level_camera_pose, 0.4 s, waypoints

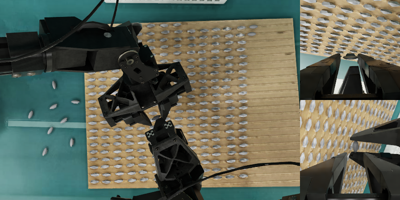R 3 588 -24, -30 72 63, -32 -70 64, 15. L -10 603 3, 20 88 -43, 91 0 41, 17. Camera 686, -3 100 5, 100 3 0
R501647244470572563468430564015 L497651251520588457591500541017

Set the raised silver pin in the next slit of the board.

R501647244470572562468431565016 L498650250520588456591500542013
